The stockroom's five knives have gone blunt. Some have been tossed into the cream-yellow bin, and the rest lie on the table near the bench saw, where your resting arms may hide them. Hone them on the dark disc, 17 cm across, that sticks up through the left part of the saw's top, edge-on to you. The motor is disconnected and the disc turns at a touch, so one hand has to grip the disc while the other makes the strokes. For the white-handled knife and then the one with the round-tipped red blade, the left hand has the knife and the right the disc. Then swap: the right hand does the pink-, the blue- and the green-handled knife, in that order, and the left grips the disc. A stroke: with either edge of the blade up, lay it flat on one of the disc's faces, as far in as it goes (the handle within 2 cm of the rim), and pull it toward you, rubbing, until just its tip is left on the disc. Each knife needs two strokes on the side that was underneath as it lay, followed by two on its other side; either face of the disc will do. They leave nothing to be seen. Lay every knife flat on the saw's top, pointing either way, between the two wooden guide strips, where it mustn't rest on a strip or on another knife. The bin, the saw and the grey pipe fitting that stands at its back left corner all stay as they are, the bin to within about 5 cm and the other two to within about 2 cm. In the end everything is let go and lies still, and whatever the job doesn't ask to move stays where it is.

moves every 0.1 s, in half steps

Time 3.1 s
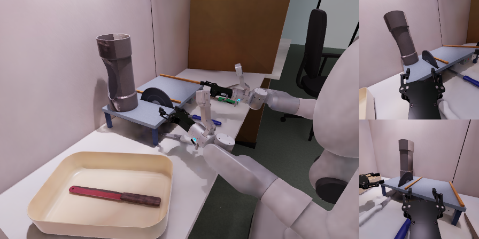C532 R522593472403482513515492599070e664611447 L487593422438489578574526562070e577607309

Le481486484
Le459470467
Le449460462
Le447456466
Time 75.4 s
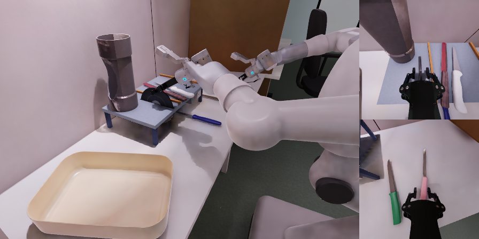C532 R573620534452572550572500569036e680547497 L472590456429557541550500587035e542558354

R509498509504504504500 Le498488500
R509498509506502503500 Le498488500
R506498505 L498496500
hold
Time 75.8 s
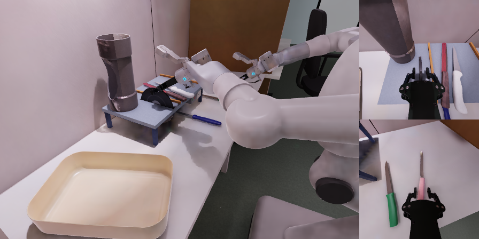C532 R574620536452570553573499568036e682547496 L472590456429557541550501587035e542557353

hold
hold
hold
hold
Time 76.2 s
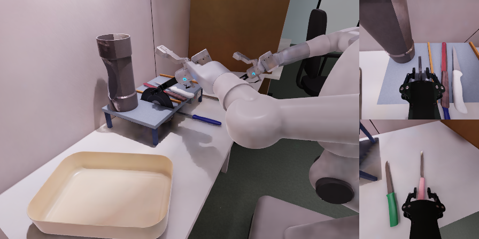C532 R574619535451570552573499568036e682547496 L472591456429557541550500587035e542557354

hold
hold
R504514496498512502500 L500500500500500500484
R509530489498524502500 L500500500500500498484
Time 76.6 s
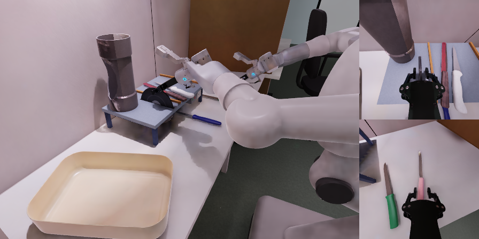C532 R575621536454569556577501563036e681547497 L472591456429557541550500587026e542557354

R501542488500514498500 L500500500500500498490
R494540495
R495532506
R496526504
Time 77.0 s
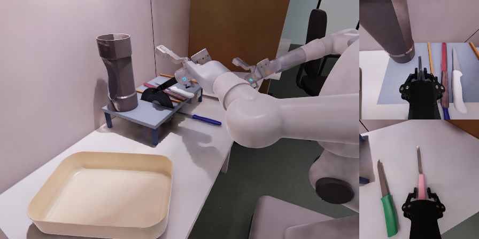C532 R575628535457570557579500561036e677550497 L472591456429558541550500587020e542557354

R496518502
R498512502
R498506502500500500463 L500500500500500500479
R500504502498500500463 L500500500500500500479
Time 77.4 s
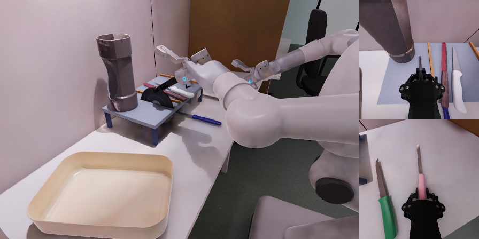C532 R574629535456569557580500561024e676550498 L472590456429558541550500587009e542557354

R500504500498500500475 L500500500500500500489
R502504500500500500476 L500500500500500500494
R502502500500500500476 L500500500500500500494
R502504500500500500476 L500500500500500500494
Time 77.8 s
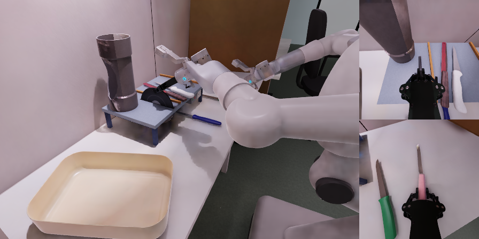C532 R574629535456569557580500561024e676550498 L472591456429558541550500587006e542557354

R499494494498500502490
R497486490496500504490
R486470475491498513490
R475456464488496521490
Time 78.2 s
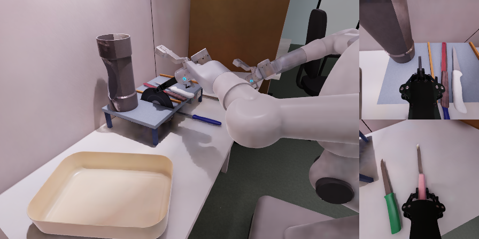C532 R573627531452570553579508561024e678549497 L472591456429558541550500587006e542557354

R468450457486496527490
R467452449485496531490
R479468468490498521490
R483472467490498519490
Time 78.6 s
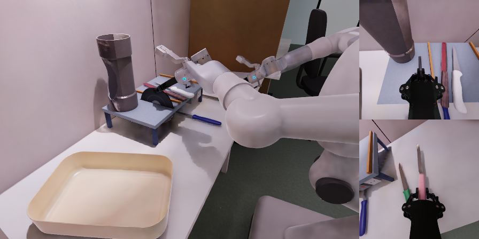C532 R568620522440566545575527561024e682547496 L472591456429558541550500587006e542557354

R474462454484498525490
R481470466490498519490
R481468468490496519490
R474460454484496525490 Le498488498
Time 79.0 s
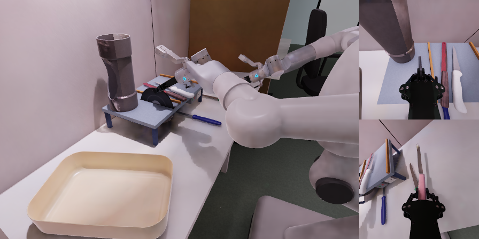C532 R564615514429561537568544559024e685546495 L472591456429558541550500587006e542557354

R481466468490498519490 Le498488498
R481466468490498519490
R476458456484496525490
R481468464487496517490
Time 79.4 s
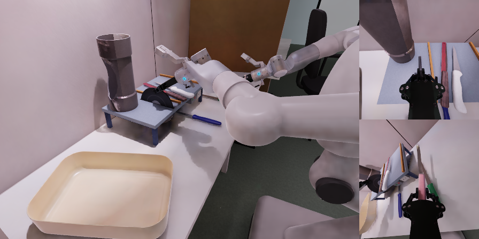C532 R560609506421553529559559555024e687545495 L472591456429558541550500587006e542556354

R483468465487498517490
R474458452484496523490
R481468462487496517490
R483470461487496515490
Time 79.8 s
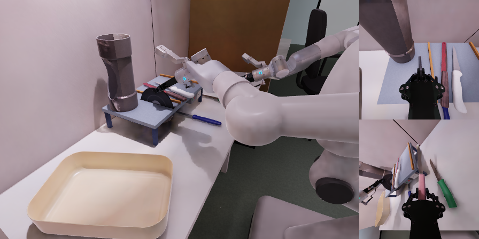C532 R556604498414546522551571549024e687545495 L472591456429558541550500587006e542555353

R477462448482494522490
R480468456485494517490
R482476453485492513490
R477472442481490516490
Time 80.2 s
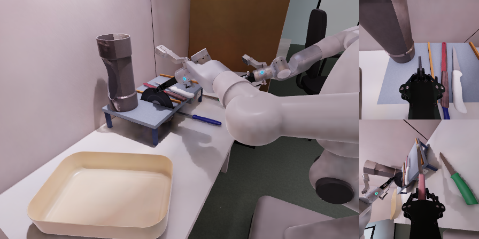C532 R552599488409539512540582541024e686546495 L472591456429558541550500587006e542555353

R479474446485490513490
R479478446485490513490
R478478436481488514490
R480480437483488512490
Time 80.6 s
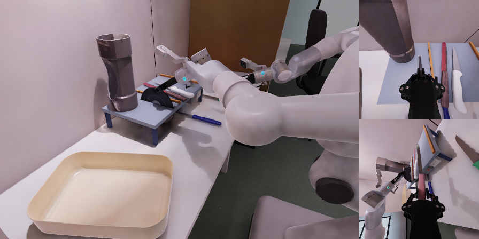C532 R549595476405531500530590533024e684548496 L472591456429558541550500587006e542555353

R480484437483490510490e486526501
R478484432481488508490e482534502
R482490427479488508490
R480488431481490508490
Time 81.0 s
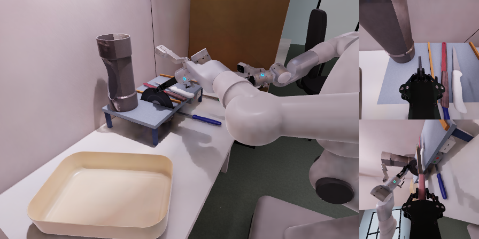C532 R545593463404525489522595523024e680554496 L472591456429558541550500587006e542555353

R478486428481492508490
R477488426478492506490
R478488428478494504490
R478488428478494504490 Le498490500
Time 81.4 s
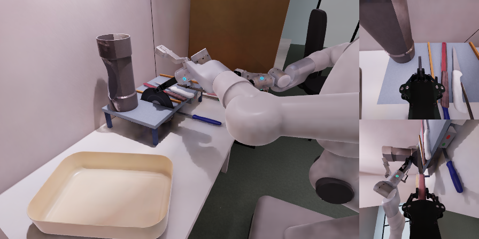C532 R540591449404520481519598509024e675565494 L472591456429558541550500587006e542555353

R478486428480494506490 Le498488500
R484488457488498505490
R487490465490500503490e488550479
R487492463490500501490e489560471
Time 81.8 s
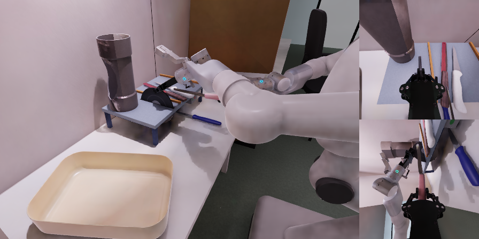C532 R537590439404517478517599501024e671574491 L472591456429558541550500587006e541554353

R488492459488498501490
R489490467490498501490
R490490475492500503490e492542473
R492492483e499544470
